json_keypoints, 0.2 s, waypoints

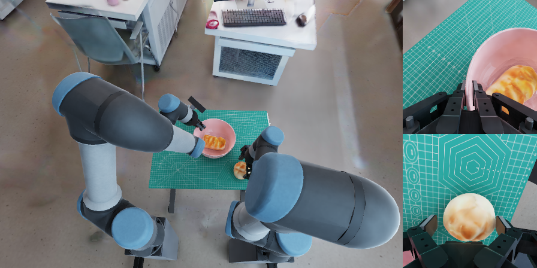R 300 -147 45, -4 20 -98, -99 -17 1, 85. L 497 49 78, 21 -47 -86, -77 -62 15, 8. Camera -94 49 1002, 51 0 -86, 4 -100 2
{"right": {"points": [305.1, -171.3, 162.6, 351.7, -138.7, 44.7, 248.4, -156.0, 45.6]}, "left": {"points": [472.0, 105.6, 180.9, 486.4, 40.2, 80.4, 508.1, 57.8, 76.0]}}

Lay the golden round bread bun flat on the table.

{"right": {"points": [316.9, -160.0, 216.5, 363.8, -127.3, 98.7, 260.4, -145.1, 99.3]}, "left": {"points": [472.2, 106.0, 178.4, 489.3, 43.6, 76.8, 504.6, 56.1, 73.7]}}
